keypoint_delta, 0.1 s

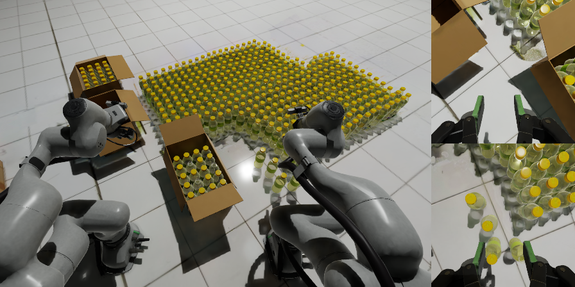R 350 775 579, -2 94 33, 98 -5 19, 56. L -406 747 591, 2 91 40, 100 2 -9, 46. Camera 1104, 0 80 59, 100 0 0

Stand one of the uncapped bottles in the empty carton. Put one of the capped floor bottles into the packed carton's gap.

R479543527498510439496512475 L584524506497511464507512473
